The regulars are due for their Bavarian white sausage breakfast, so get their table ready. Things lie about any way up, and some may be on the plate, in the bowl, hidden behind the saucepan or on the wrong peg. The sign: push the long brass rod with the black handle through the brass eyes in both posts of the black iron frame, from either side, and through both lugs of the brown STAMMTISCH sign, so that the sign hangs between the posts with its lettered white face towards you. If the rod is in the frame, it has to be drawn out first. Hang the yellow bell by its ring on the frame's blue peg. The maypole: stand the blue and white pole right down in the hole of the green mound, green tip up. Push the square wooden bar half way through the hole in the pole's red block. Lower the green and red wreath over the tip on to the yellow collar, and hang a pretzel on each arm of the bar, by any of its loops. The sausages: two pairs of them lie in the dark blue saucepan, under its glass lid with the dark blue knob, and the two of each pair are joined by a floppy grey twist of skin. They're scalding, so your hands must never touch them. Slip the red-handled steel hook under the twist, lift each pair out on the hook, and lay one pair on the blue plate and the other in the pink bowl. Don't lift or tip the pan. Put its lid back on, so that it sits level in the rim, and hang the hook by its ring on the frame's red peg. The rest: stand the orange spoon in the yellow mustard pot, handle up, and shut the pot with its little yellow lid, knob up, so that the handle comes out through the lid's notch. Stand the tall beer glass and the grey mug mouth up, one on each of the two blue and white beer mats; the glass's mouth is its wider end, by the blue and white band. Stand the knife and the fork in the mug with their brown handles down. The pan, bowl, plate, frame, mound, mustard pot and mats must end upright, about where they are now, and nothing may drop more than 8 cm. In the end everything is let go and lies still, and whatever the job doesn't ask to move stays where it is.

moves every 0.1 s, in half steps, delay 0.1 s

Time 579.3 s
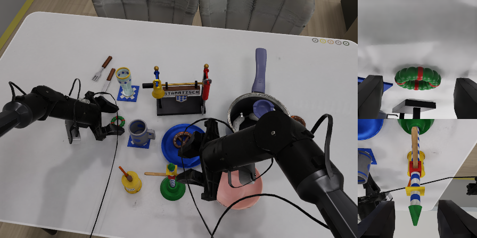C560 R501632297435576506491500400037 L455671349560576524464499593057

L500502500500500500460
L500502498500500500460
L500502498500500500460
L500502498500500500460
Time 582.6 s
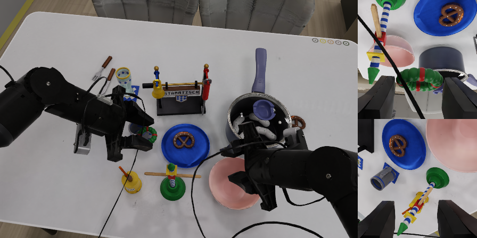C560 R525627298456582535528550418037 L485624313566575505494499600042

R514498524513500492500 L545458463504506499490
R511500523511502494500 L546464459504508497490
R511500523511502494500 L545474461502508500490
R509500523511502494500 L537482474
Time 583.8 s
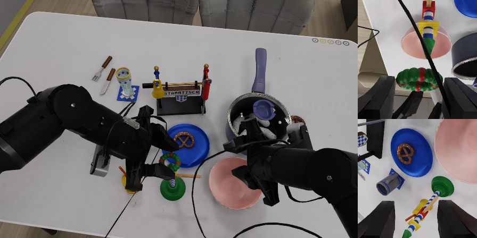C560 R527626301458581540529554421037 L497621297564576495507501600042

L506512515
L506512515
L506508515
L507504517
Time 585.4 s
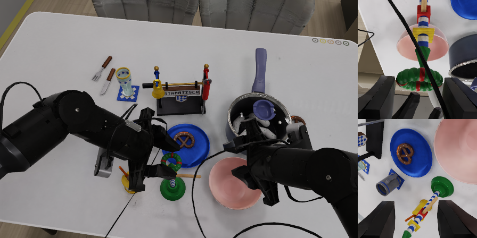C560 R527626301458582540529554421037 L497624298565576497506499600042

hold
L500502502500500502490
L499508504
L499524504
L498534502
L498538500
L497536496
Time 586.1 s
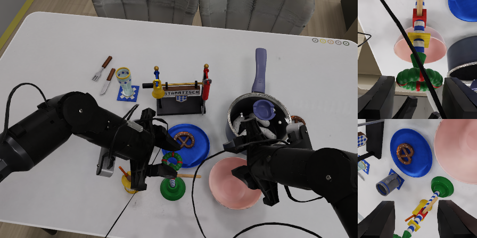C560 R527626301458582540529554421037 L498627299565576497506499600042

L497532494
L495528495
L495526495
L495524495
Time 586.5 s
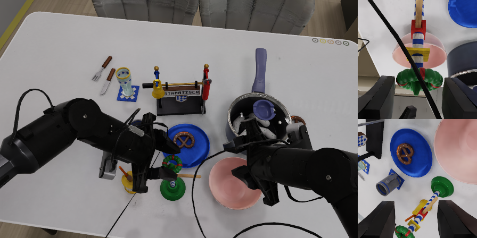C560 R527626301458582540529554421037 L498631300565576498505498600042

L497524494
L497522496
L497518494
L495512495
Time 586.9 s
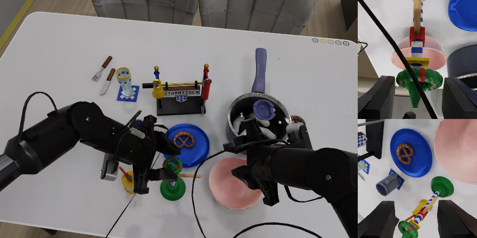C560 R527626301458582540529554421037 L498633300565576498505498600042

L495510493
L495508493
L495508493
L495508493
L497506492
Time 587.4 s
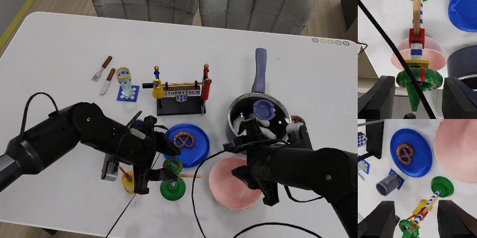C560 R527626301458582540529554421037 L498634300565576498506498600042

L497504494
L497502496
hold
hold
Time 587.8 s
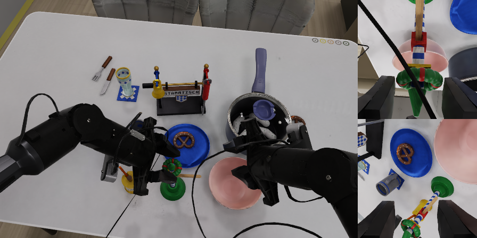C560 R527626301458582540529554421037 L497635299565576497506499600042

hold
L500500500500500500514
L500500500500500500514
L500500500500500500511
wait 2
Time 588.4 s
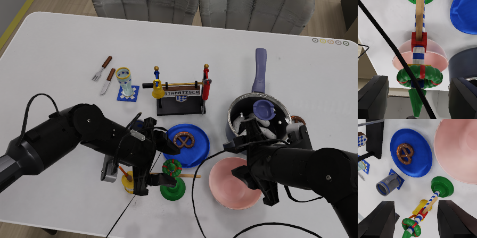C560 R527626301458582540529554421037 L497635299565576497506499600055

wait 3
L490488499
L480474501
L466458501
L456446502
L466456503507506503500
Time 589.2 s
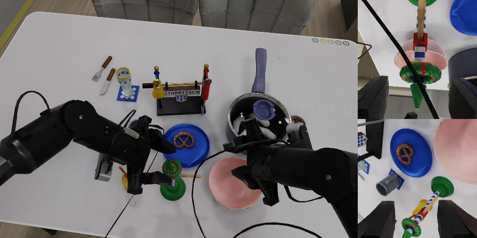C560 R527626301458582540529554421037 L494632299565576496506500600055

L478474503511510504500
L483490507517518506500
L483496509523522507500
L480498515531530507500
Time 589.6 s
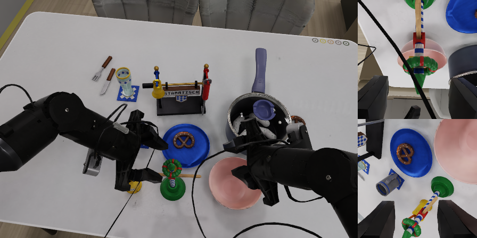C560 R527626301458582540529554421037 L490629300563577496511496599055

L481498519536534509500
L481498523538536511500
L483500525538536511500
L486504528538536511500
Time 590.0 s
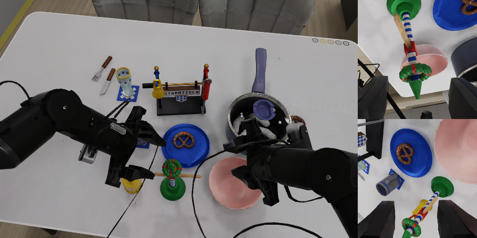C560 R527626301458582540529554421037 L488629302560580499530479593055

L488506530538536511500
L493510533538538513500
L495510535538538513500
L499510536538538513500
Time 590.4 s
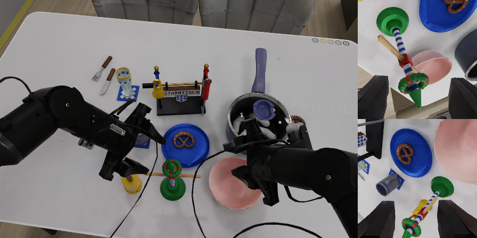C560 R527626301458582540529554421037 L486630304556583501549466580055

L504510538540536512500
L510512539542536510505
L514512540542538510505
L518512540544538510500
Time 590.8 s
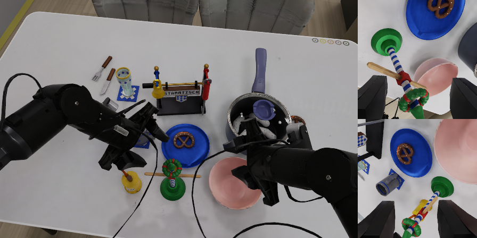C560 R527626301458582540529554421037 L487633308552585505566456561058

L520512541544538512500
L524510541544538512500
L525510543544538512500
L526508543546538511500
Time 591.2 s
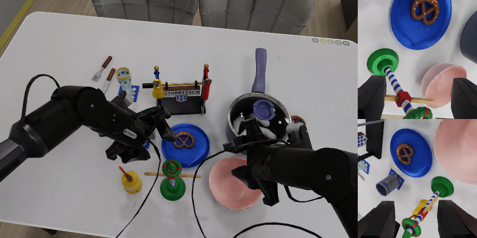C560 R527626301458581540529554421037 L490637312549587509579451538059

L526508543546538511500
L527506545548540511506
L527502547548540511506
L527500547548540511500
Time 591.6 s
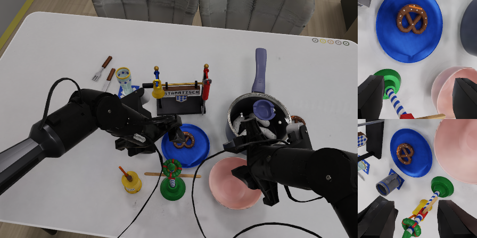C560 R527626301458582540529554421037 L493641316547587514587451511063

L529498548548538511500
L532496550548540511500
L532492552548540511500
L532490554550540511500
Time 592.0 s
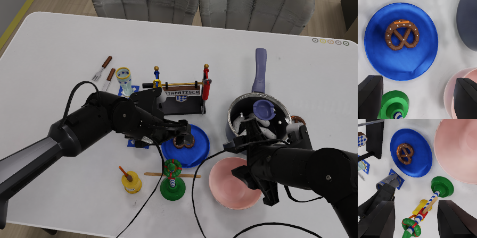C560 R527626301458582540529554421037 L497645320545587518589457484065

L532490554550540511500
L532492554550540511505
L530492554550540511505
L526496555550540511500
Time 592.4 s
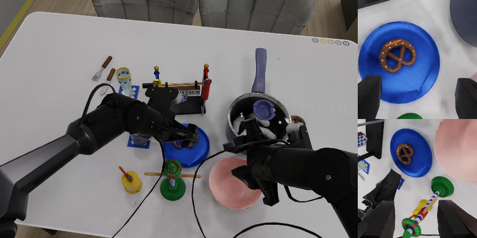C560 R527626301458581540529554421037 L501649324544587523585467459068

L522500553550540513500
L515504550550540513500
L509502545546538513500
L506492538540530508500
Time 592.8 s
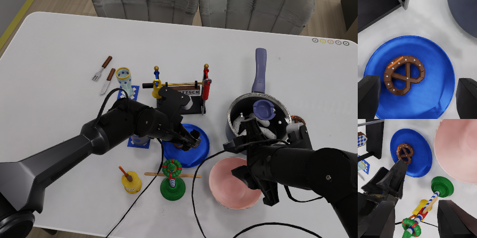C560 R527626301458581540529554421037 L503656329543586527576482437069

L498490531535526507500
L496488527533524507500
L498486525531522506500
L497482523529518502500
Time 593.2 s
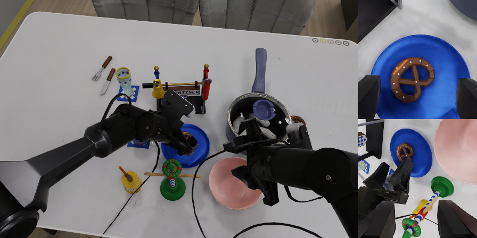C560 R527626301458581540529554421037 L502660329542586529566493425069

L495480523526514500500
L493478523526514500500
L498470527524510498500
L498464527524508498500
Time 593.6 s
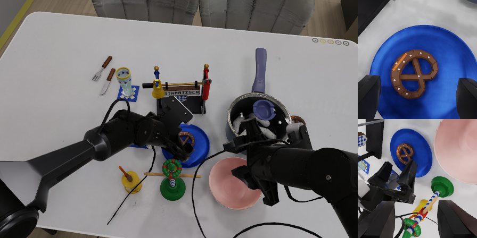C560 R527626301458581540529554421037 L500664328542586529559498419069

L500462526522506499500
L500464524522504497500
L500462524522504497500
L500460526522504497500
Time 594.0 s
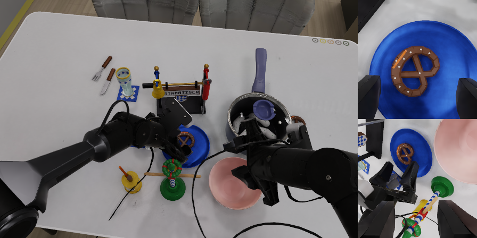C560 R527626301458581540529554421037 L499665328542586529557500418069

L504456528521502495500
L504454528519502495500
L504454528519502495500
L504454528519502495500
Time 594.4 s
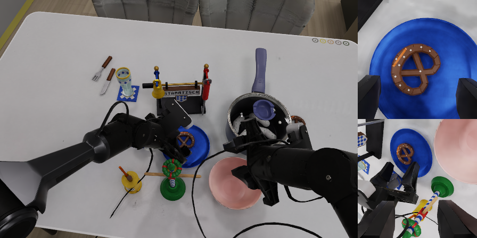C560 R527626301458581540529554421037 L499665328542586529556501417069

L504462526518500495500
L503476518512500498500
L501488510506500499500
L501494506
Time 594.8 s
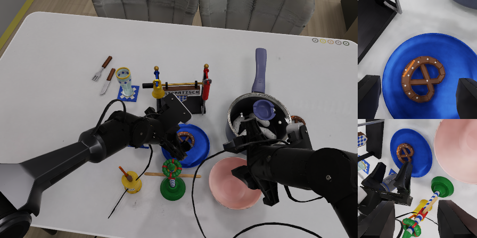C560 R527626301458581540529554421037 L500660331544583535556506417069

L501494504
L503494504
L502496502
hold
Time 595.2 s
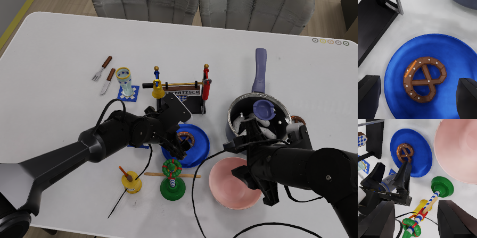C560 R527626301458581540529554421037 L500660331544583535556506417069

hold
hold
L503520493494504501500
L506536487488506504500
L506536487486506504500
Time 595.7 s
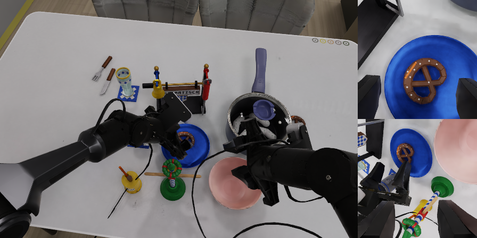C560 R527626301458581540529554421037 L500660331544582535555506417069

L507544491488502504500
L510542497490500503500
L512540500494500501500
L512534500
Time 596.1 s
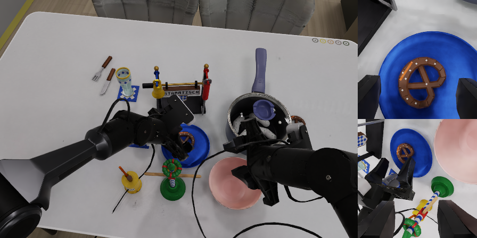C560 R527626301458581540529554421037 L501664332544584532554504416069

L512530500
L512526500
L512526500
L510526499
